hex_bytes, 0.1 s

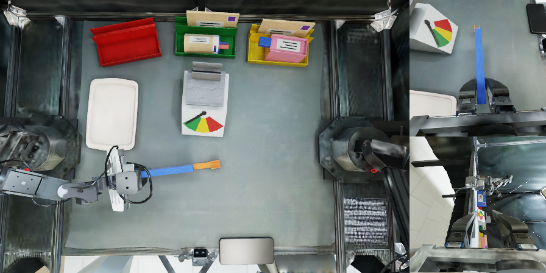R 175 663 -364, -87 -1 50, 2 -100 1, 37. L -150 643 -59, 64 76 7, 11 -1 -99, 17. Camera 705, 2 100 7, 100 -2 0

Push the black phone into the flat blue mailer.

7F97928007FF8097EB730800800800800800800FFF
